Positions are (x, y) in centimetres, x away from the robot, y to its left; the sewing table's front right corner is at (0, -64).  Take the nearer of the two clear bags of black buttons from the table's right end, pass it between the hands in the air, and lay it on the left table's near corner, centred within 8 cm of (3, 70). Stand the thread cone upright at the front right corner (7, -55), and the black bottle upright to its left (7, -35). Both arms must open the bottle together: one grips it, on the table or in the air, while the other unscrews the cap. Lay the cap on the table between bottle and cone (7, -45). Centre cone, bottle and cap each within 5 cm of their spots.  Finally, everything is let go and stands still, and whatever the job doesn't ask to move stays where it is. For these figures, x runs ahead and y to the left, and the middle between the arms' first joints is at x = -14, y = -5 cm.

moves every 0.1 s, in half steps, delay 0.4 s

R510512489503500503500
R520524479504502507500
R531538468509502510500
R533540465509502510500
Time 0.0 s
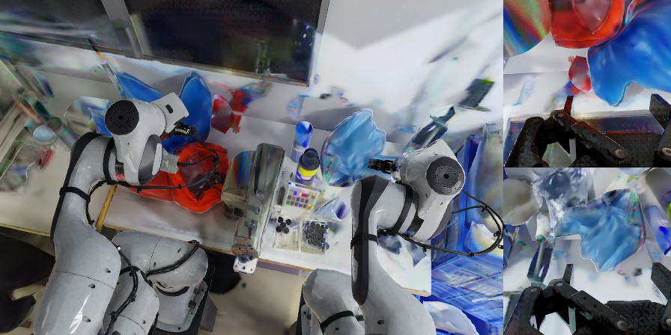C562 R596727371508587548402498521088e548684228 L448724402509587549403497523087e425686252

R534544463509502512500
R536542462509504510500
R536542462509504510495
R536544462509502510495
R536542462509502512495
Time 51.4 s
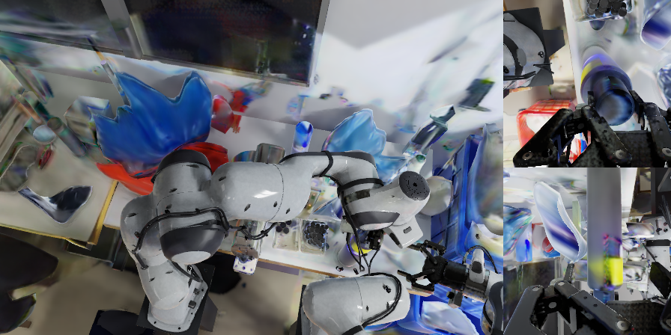C562 R609779324416535542456500410086e588724210 L585763336500600500529500596044e472662320

R446522523 L502508501
R454520522 L502508501
R471514515 L502508501
R476512512 L503508503
R480510511 L503508503
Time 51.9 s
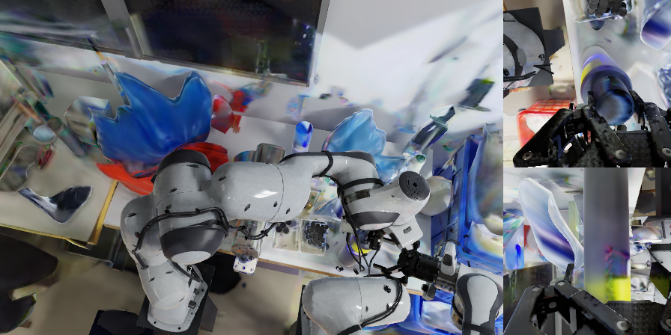C562 R593785330416535542456500410086e584725209 L585763336500600500529500596044e472662320

R478508511 L503508503
R486506510e497514497 L502508501
R489506507e497514497 L502508501
R489504507 L503508503
R488504509 L503508503
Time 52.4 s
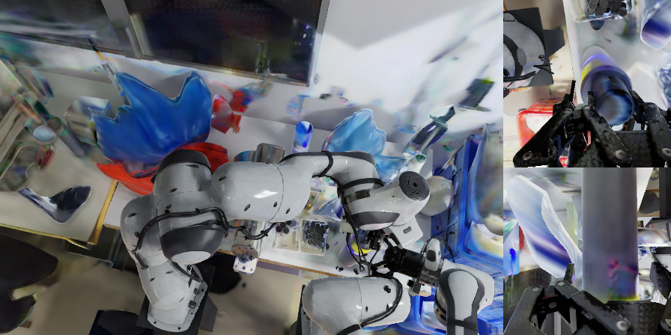C562 R586788334416535542455500411086e583725209 L585763336500600500529500596044e472662320

R488504509 L503508503
R487506507 L502508501
R491504504 L502508501
R497502503 L503508503
R500500502500500500460 L503508503
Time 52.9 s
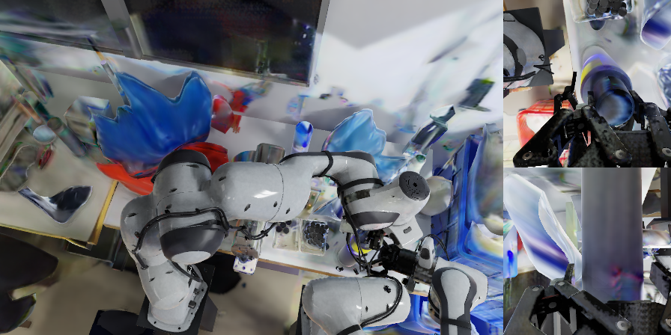C562 R583789335416535542455500411086e583727208 L585763336500600500529500596044e472662320

R500500502500500500460 L503508503
R500500502500500500460 L502508501
R500500502500500500460 L502508501
R500500500498500500460 L502508501
R500500500498500500460 L502508501
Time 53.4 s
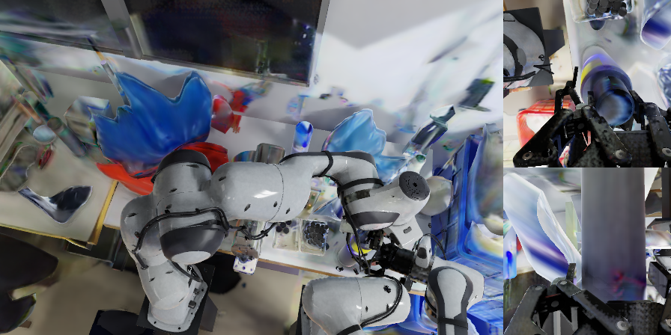C562 R581790336416535542455500411078e582727208 L585763336500600500529500596044e472662320

R500500500498500500460e498508499 L502508501
Re498508499 L504508501
L504508501
L504508501
L504508501
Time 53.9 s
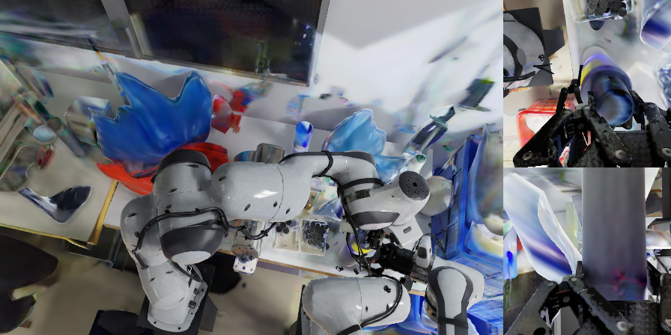C562 R581790336416535542455500411067e583727208 L585763336500600500529500596044e472662320

L504508501
L504508501
L502508501
L502508501
L502508501
L502508501
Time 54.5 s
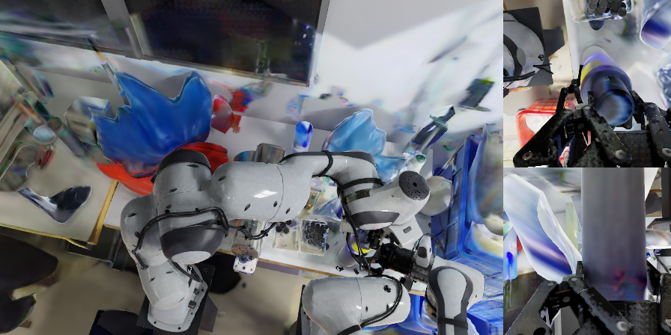C562 R581790336416535542455500411066e583728208 L585763336500600500529500596044e472662320

L502508501
L502508501
L502506501500484500490
L502506501500468500490
L502506501500446500490
L504506499500430500490
L504506499500426500490
L504506499500426500490
L504504499500424500490
L504504499502426500490
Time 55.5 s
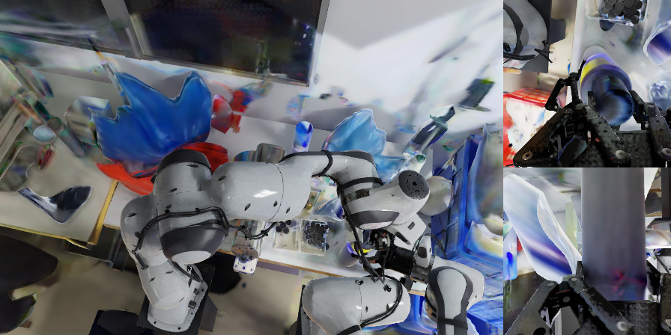C562 R581790336416535542455499411066e582728208 L585763336499600500497500600044e472662320

L503504497502426500490
L503502497502426500490
L503502497500426498490
L505500497500426498490
L505500497500426498490
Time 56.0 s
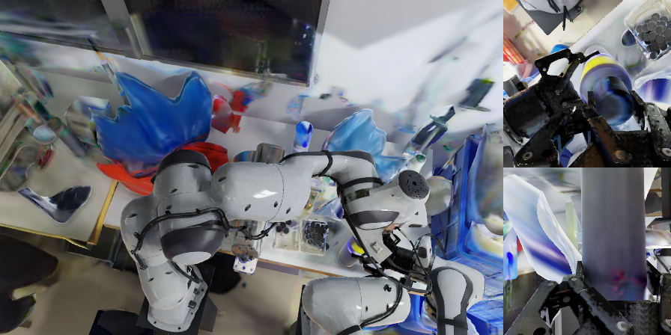C562 R581790336416535542455499411066e582728208 L585763336499600500431500573044e472662320

L505502497500424500490
L507506496500426500490
L507508496500426500490
L507508496502426500490
L507508496502426500490
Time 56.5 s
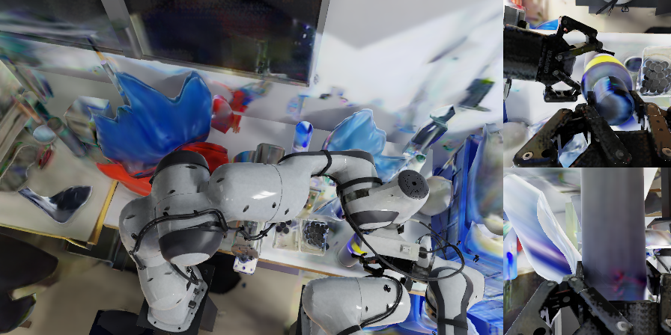C562 R581790336416535542455499411066e582728208 L585762337500600500400500509044e471662319

L510506498500442498490
L510506498500458498490
L510498498500480498490
L508492498
L508484498
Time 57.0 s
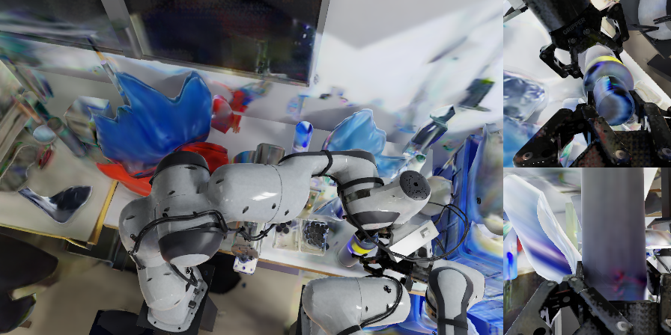C562 R582790336416535542455499411066e582728208 L585762337499600500418499443044e471662319

L508478498
L508478498
L508482498
L508482498
L508480498
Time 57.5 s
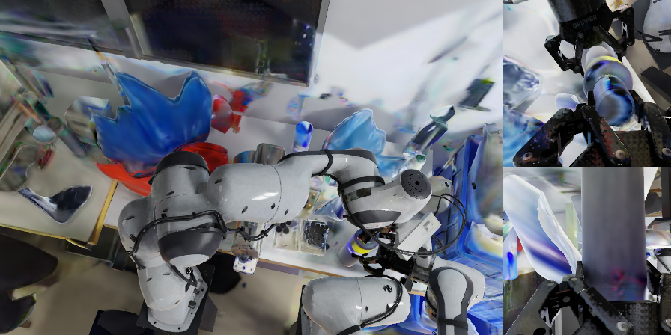C562 R582790336416535542455499411066e582728208 L585760337500600500427499432044e471662319

L506478499
L506480499
L506482499
L500484500
L500490500
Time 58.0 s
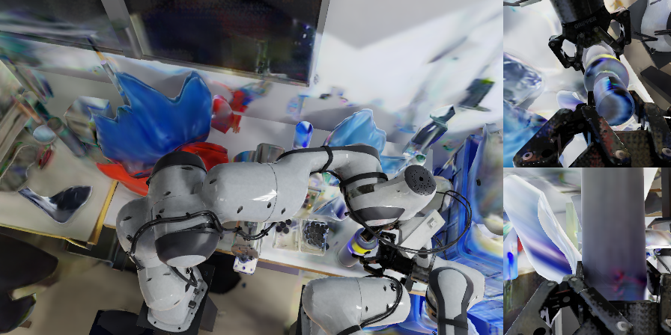C562 R582790336416535542455499411066e582728208 L585755337500600500427500432044e470662318

L500496500
hold
hold
R500500500502500500522
R500500500502500500522
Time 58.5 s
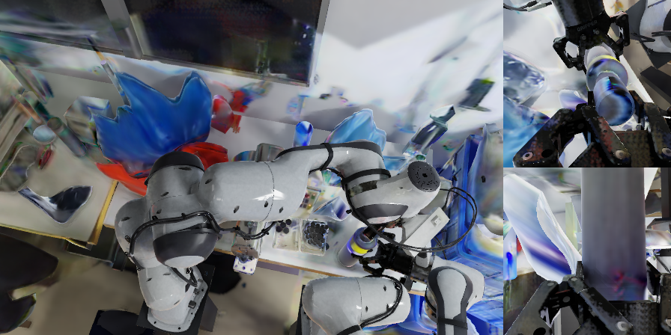C562 R581790336416535542455499411066e582728208 L586751336500600500427500432044e469661318

R500500500500500500522
R500500500500500500515
R500500500500500500506
hold
hold
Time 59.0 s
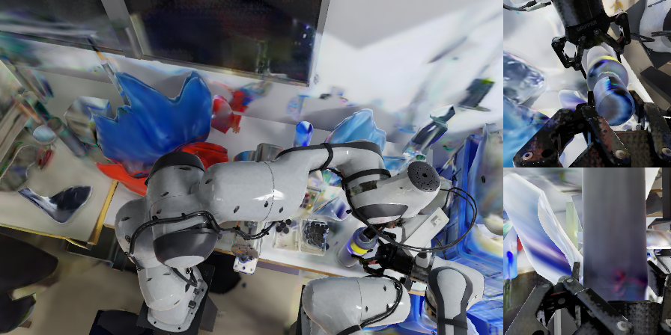C562 R581790336416535542455500411078e582728208 L586751336500600500426500432044e469661318

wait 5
R515494492
R531486484
R549478474
R555474470
R555474472
R555474474
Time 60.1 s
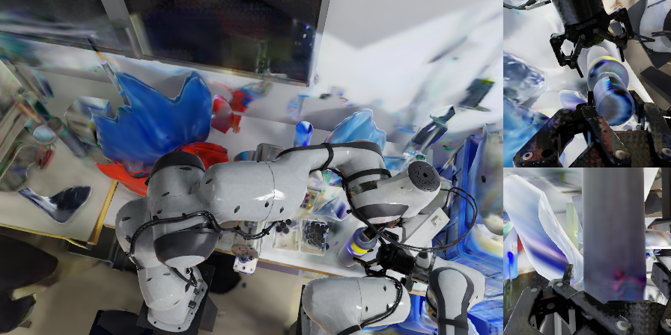C562 R582790336416535542455500411088e582728208 L586751336500600500426500432044e469661318

R556476476 L517500496
R558474476 L537498491
R558474478 L557498488
R559474480 L565498488
R557476482e530486511 L567496488
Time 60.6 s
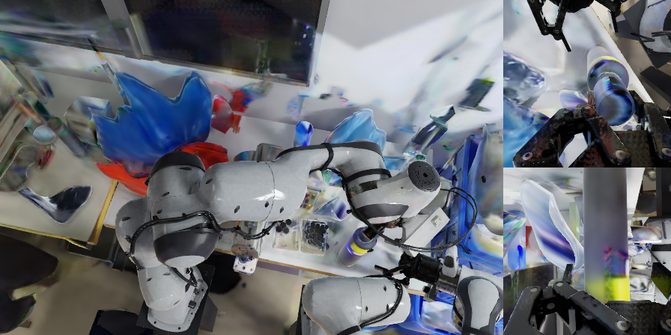C562 R597784328417535543455500411088e583727208 L587751336500600500426500432044e470662318

R557476482e532484513 L567496488
R559476480 L563508489503498503490
R561474479 L561518489
R559476480 L547540491502500508490
R559476481 L532552496502500510490
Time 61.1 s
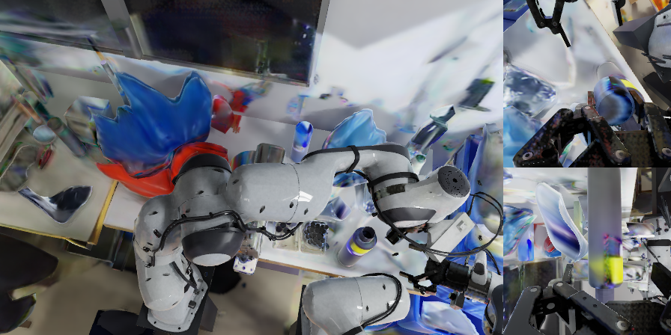C562 R611778323417535543455500411088e588726210 L600751333500600499426500433044e481667320

R559476481 L513560501503498512490
R559476481 L506562501502498510490
R559476480 L499562502502500510490
R559476480 L499562504504500509490
R561474479 L499564504504500509490
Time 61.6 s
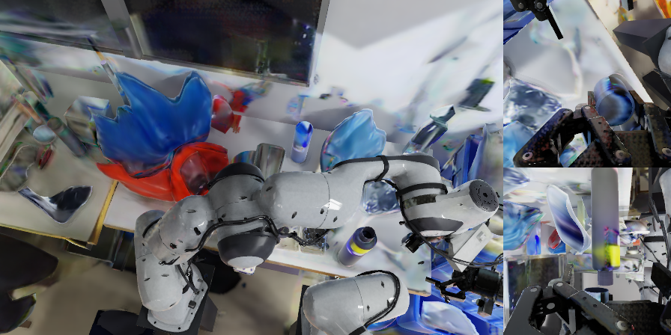C562 R628772317417535543455500411088e596724213 L613761330494600501427496432044e498679322

R559476481 L500562502504500509490
R559476481 L501562504502500510490
R559476481 L501562504502498510490
R552478483 L500562502502498510490
R540482486 L500562502504500507490
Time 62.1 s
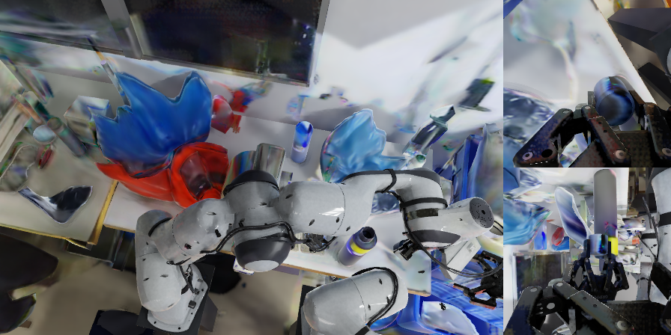C562 R644766312417535543455500411088e605723218 L613779330484599503427490432044e506688322

R519492493 L500562502503500505490
R505498497 L503564503
L503566505
L503566503
L502558501
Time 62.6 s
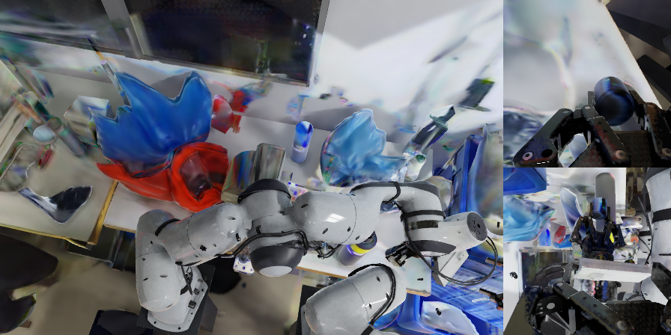C562 R656761308416535542455500411088e613722223 L612796330475597505428485432044e513699321

L502548501
L502536501
L502518501
L502516501
L503518503
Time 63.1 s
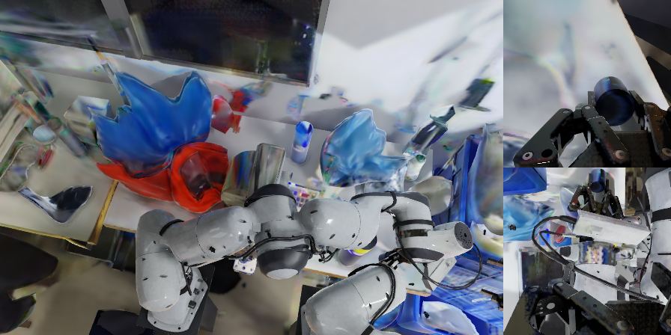C562 R657761308416535542455500411088e613722224 L612813331475597505429485432044e516706322

L503522503
L504518501
L502506501
L502508501
L502512501
